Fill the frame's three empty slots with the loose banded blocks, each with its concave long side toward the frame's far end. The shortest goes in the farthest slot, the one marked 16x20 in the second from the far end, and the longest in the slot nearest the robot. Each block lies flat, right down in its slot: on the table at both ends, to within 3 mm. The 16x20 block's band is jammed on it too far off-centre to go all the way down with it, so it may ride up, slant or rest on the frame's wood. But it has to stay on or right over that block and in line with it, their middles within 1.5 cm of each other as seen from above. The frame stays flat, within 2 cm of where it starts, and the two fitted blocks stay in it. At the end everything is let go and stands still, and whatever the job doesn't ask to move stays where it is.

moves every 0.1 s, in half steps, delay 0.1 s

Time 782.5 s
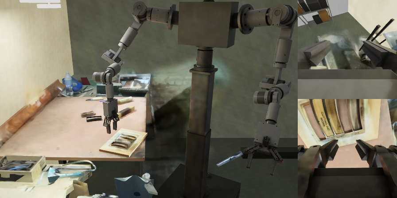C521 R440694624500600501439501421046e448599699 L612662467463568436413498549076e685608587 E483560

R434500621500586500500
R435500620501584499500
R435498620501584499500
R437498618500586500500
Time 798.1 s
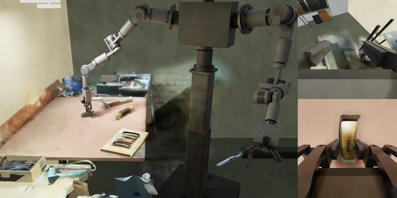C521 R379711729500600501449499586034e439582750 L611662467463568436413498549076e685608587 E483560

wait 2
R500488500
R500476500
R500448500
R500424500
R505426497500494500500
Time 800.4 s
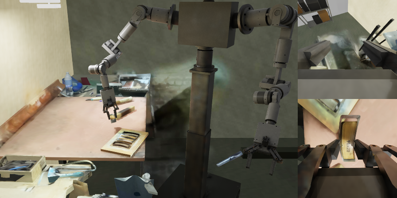C521 R439691664515599500409514462034e440590736 L611662467463568436413498549076e684608587 E483560

R592498394501440493500
R589498397501440493500
R588498396500442494500
R579500409501448496500
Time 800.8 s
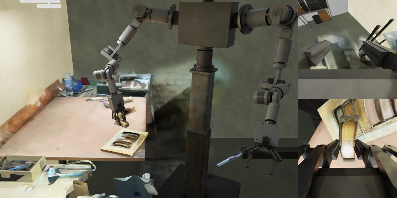C521 R458691643519598509435519426034e442597711 L611662467463568436413498549076e684608587 E483560

R569498420501454496500
R549504434503466497500
R534510441501474499500
R509518457501484499500
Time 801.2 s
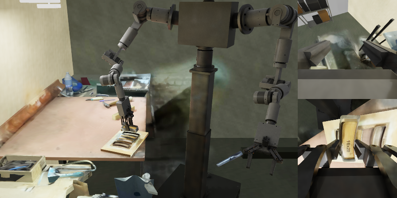C521 R471692628518597516461522410034e448598689 L611662467463568436413498549076e685608587 E483560

R491524465501494499500
R487522478
R488516484
R494510495
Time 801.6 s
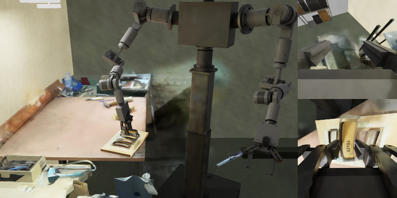C521 R469696622518597517466523409034e450597680 L611662467463568436413498549076e685608587 E483560

hold
hold
hold
R491510489
R482522481499498501500
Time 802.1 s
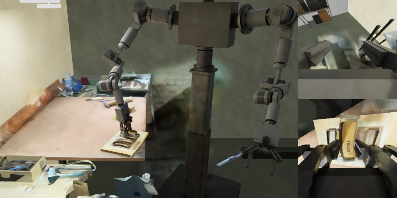C521 R468698621518597517466523409034e451596679 L611662467463568436413498549076e685608587 E483560

R479522478
R482522481
R483518482
R486516485
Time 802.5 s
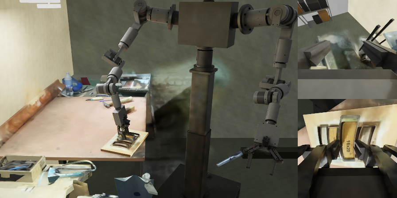C521 R464702617517597517467522408034e451595674 L611662467463568436413498549076e685608587 E483560

R488514486
R491512489
R491510489
R492512491
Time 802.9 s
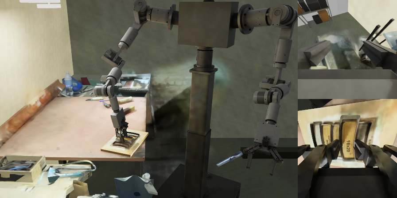C521 R462705615517597517466522408034e452593670 L611662467463568436413498549076e685608587 E483560

R494510492
R494508492
R497504495
hold
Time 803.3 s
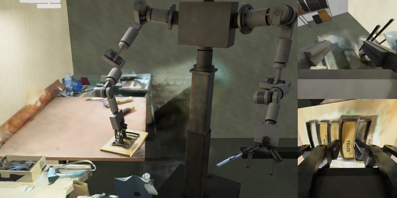C521 R461707614517597517466522408034e453592667 L611662467463568436413498549076e685608587 E483560

hold
hold
R499502499500498500514
R500502500500498500510
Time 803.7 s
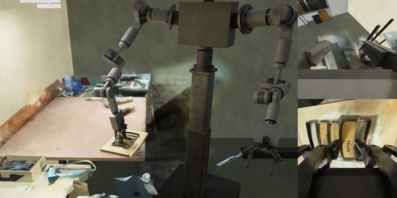C521 R460707613517597517467522408035e453592667 L611662467463568436413498549076e685608587 E483560

R500500500500500500507
hold
hold
hold
R499492499499500501530
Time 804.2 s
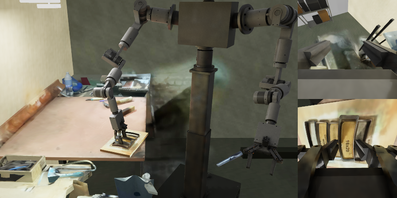C521 R460707613517597517467522408043e453592667 L611662467463568436413498549076e685608587 E483560

R497482497499500501530
R489484485489500509523
R483490471480500517507
R481496470476498521500
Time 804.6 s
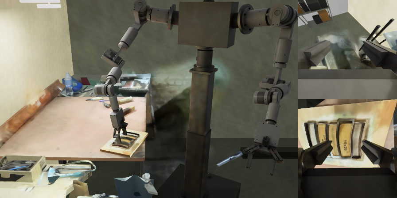C521 R459704610512599511466515407072e452594671 L611662467463568436413498549076e685608587 E483560

R480498469474498523500
R485500478482496517500
R491500486491498510500
R495512493496500504500
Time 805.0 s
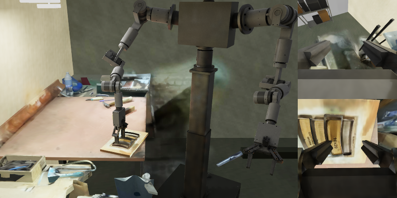C521 R456703605499600497467496406072e451597680 L611662467463568436413498549076e685608587 E483560

R499526499
R501526501
R501522501
R500518500
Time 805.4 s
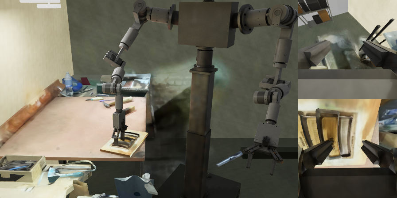C521 R455707604498600495466495406072e452598680 L611662467463568436413498549076e685608587 E483560

R500514500
R499512499
R499510499
R499510499
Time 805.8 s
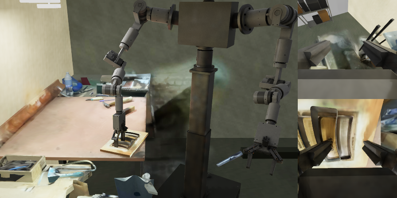C521 R456709604498600495466495406076e453598679 L611662467463568436413498549076e685608587 E483560

R500512500
R500514500
R499516499500498500507
R499516499
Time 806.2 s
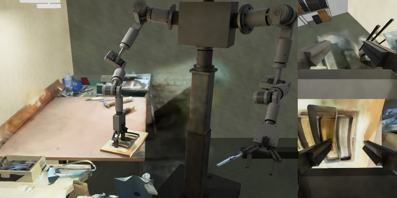C521 R456711604498600495466495406078e454598679 L611662467462568437413498550076e684608587 E483560

R497514500
R497512500
R497508500
R499504499
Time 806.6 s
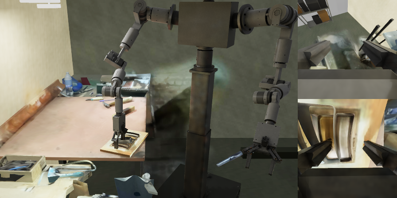C521 R455712604499600495466495406078e454598679 L610662467462568437413498550076e684608586 E483560

hold
hold
R499504501
R497504500
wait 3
B501500505
B501500506
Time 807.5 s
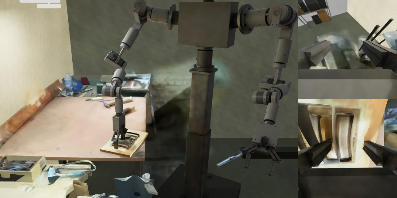C521 R455712604499600495465495406078e455598679 L609662467462568437413498550076e684608586 E483560

B501500508
R499502504 B501500510
R499502504 B501500511
R497502503 B501500511
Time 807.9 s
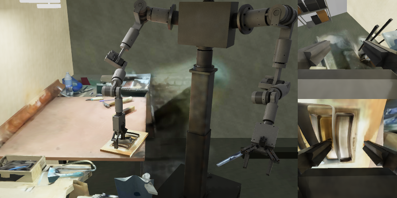C521 R455712604499600494465494407078e455598680 L608662467462568437414498551076e683608585 E483560

R496504505 B501500512
R498504506 B501500512
R498504506 B501500513
R498504506 B501500513
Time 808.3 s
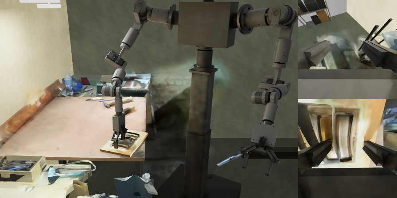C521 R455712604499600494464494407078e455598680 L607662467462568437414498551076e683608585 E483560

R498502506 B501500514
R498502506 B501500514
R496490507 B501500516
R496476507 B501500517
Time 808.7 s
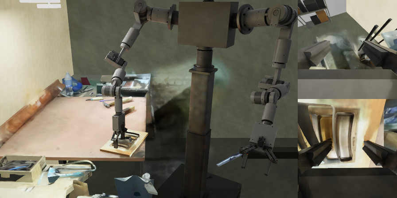C521 R455712605498600494464494407077e454598681 L606662466461568437414498551076e682608585 E483560

R496446507 B501500518
R499420502 B501500519
R497422503506500500500 B501500515
R499430502510500498500 B501500511
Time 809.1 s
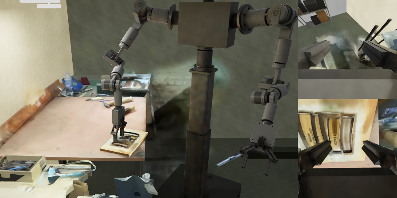C521 R454700607498600496466496406074e450597684 L607661466461567437414498551076e683608585 E483560

R498452499507500498500 B501500507
R499470499504500498500
R500486500
hold
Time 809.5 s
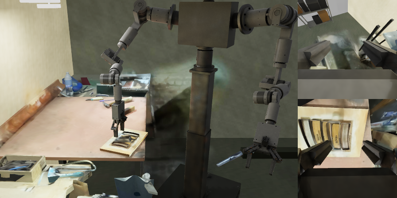C521 R455691605499600501467501406074e448595678 L611661467462567436413498549076e684608587 E483560

hold
hold
hold
hold
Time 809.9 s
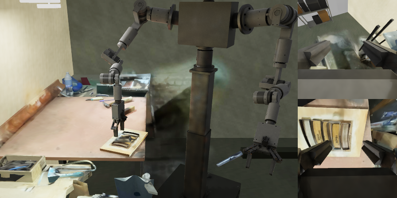C521 R455691605499600501467501406074e448594678 L611661467462567436413498549076e684608587 E483560

hold
hold
hold
hold
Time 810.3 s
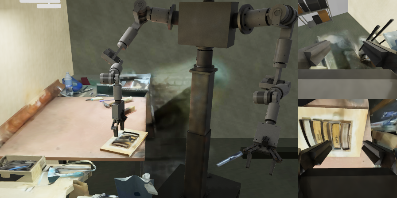C521 R455691605499600501467501406074e448594678 L611661467462567436413498549076e684608587 E483560

hold
hold
hold
hold
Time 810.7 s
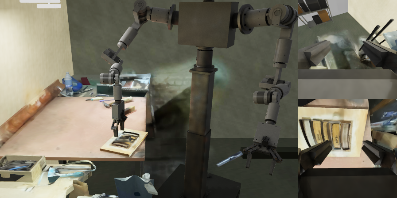C521 R455691605499600501467501406074e448594678 L611661467462567436413498549076e684608587 E483560

done
